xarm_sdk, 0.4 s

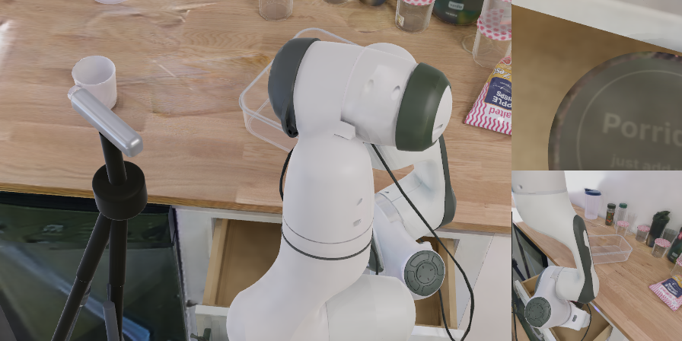R 300 -71 -143, 50 24 -83, 42 -91 -1, 75. Camera -571 47 1235, 63 5 -78, 7 -100 0
arm.set_servo_cartesian([299.5, -71.1, -142.6, -179.0, -34.0, 24.0])
arm.set_gripper_position(773)

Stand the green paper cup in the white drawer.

arm.set_servo_cartesian([286.0, -70.2, -154.6, -179.8, -31.8, 24.2])
arm.set_gripper_position(729)
